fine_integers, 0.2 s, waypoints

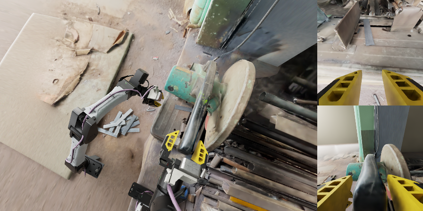R 335 -204 594, 100 0 2, 0 -100 -1, 62. L 495 -51 236, 8 -86 -50, -100 -10 1, 34. Camera 302 -130 981, 22 10 -97, 42 -91 0
33465,-20353,59375,-21978,101,-22361,6216,49530,-5120,23570,16749,-15151,9550,3448

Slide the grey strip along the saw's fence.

33443,-20390,59398,-21939,141,-22460,6206,49686,-7136,25885,16867,-15162,9501,3408
